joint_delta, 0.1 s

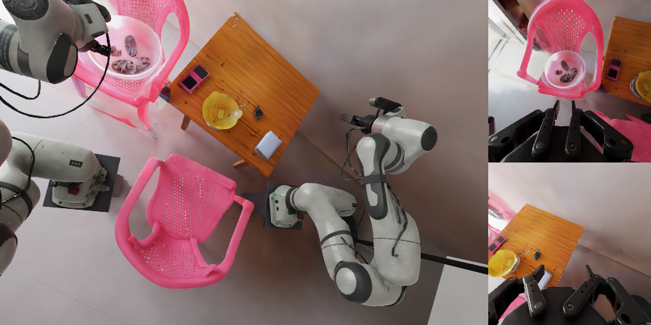R joints -4 -62 -6 -161 -1 126 -9, 349 -528 393, 47 0 -88, 0 -100 -1, 88. L joints -3 -49 -3 -163 -3 135 5, 378 435 317, 36 -4 -93, -18 -98 -3, 30. Camera -58 155 1125, 18 -31 -93, 12 -93 34

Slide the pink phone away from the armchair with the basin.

L468595459512485555478501
